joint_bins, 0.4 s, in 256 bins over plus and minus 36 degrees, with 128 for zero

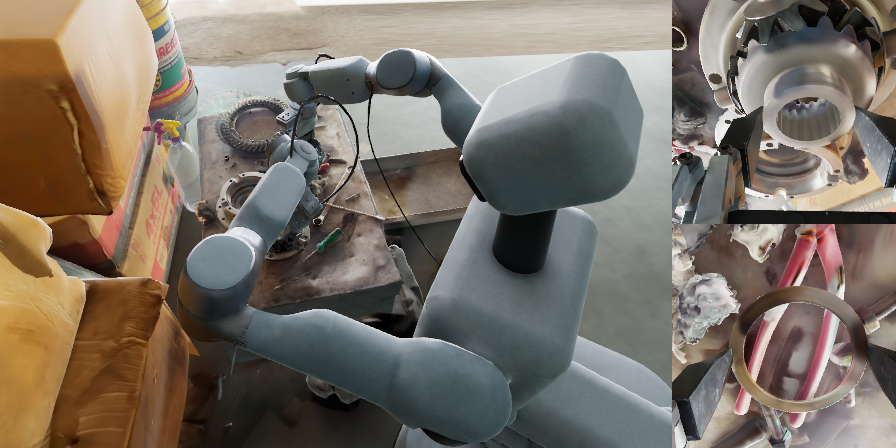R joints -144 -61 60 39 56 -5 -65, 623 -414 20, 0 0 -100, 98 -21 0, 84. L joints -39 -81 77 -87 20 -25 63, 526 -108 127, 33 -12 -94, 34 94 0, 57. Camera 61 430 1016, 29 -54 -79, -88 -48 0

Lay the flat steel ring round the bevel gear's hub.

131 128 127 130 128 126 128 196 128 128 128 128 128 128 128 38
